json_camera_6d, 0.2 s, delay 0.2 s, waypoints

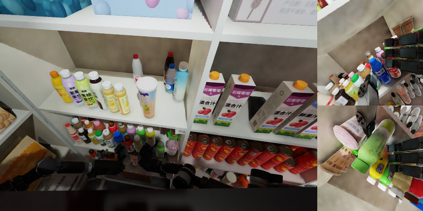R 8 308 906, 40 -60 69, 91 32 -26, 74, tips -112 -55 137, -129 -137 139, -105 -157 137, -80 -176 129. L -285 262 795, -26 -65 71, 97 -19 18, 54, tips -110 61 134, -116 122 135, -92 142 135, -67 159 128. Base. Camera 951, 0 -68 -74
{"right": {"position": [0.008, 0.308, 0.906], "rotation": [0.064, -0.737, -0.673, 0.912, 0.316, -0.260], "gripper": 0.074, "thumb": [-0.112, -0.055, 0.137], "index": [-0.129, -0.137, 0.139], "middle": [-0.105, -0.157, 0.137], "ring": [-0.080, -0.176, 0.129]}, "left": {"position": [-0.285, 0.262, 0.795], "rotation": [-0.018, -0.732, -0.681, 0.966, -0.188, 0.177], "gripper": 0.054, "thumb": [-0.110, 0.061, 0.134], "index": [-0.116, 0.122, 0.135], "middle": [-0.092, 0.142, 0.135], "ring": [-0.067, 0.159, 0.128]}, "base": [0.000, 0.000, 0.000]}

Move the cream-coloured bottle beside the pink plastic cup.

{"right": {"position": [0.008, 0.310, 0.906], "rotation": [0.067, -0.741, -0.669, 0.913, 0.315, -0.258], "gripper": 0.073, "thumb": [-0.111, -0.055, 0.137], "index": [-0.128, -0.136, 0.139], "middle": [-0.104, -0.156, 0.137], "ring": [-0.080, -0.176, 0.129]}, "left": {"position": [-0.286, 0.262, 0.795], "rotation": [-0.018, -0.732, -0.681, 0.966, -0.188, 0.178], "gripper": 0.053, "thumb": [-0.111, 0.061, 0.135], "index": [-0.116, 0.122, 0.135], "middle": [-0.092, 0.141, 0.135], "ring": [-0.067, 0.159, 0.128]}, "base": [0.000, 0.000, 0.000]}
